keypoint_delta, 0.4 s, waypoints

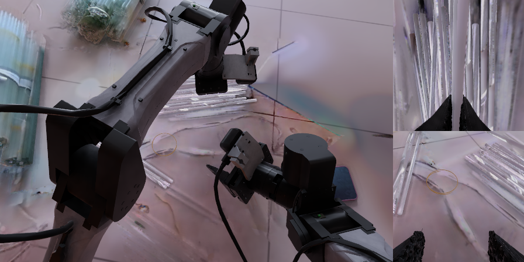R 60 492 168, -67 51 54, 59 -8 81, 55. L 52 508 362, 16 95 27, 7 26 -96, 7. Camera 581, 2 91 42, 100 -2 0

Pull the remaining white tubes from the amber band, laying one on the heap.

R500500500502499504497500496 L511524510490499509488501500
